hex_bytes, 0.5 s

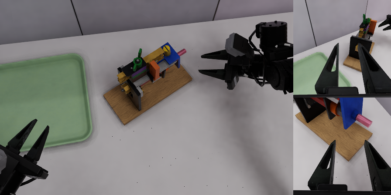R 151 800 398, -92 33 20, 22 3 97, 40. L -210 655 185, 46 0 89, 89 1 -46, 26. Camera 912, 0 93 36, 100 0 0

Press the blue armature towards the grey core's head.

7FD7FF7E58098047EF912800800800800800800B90
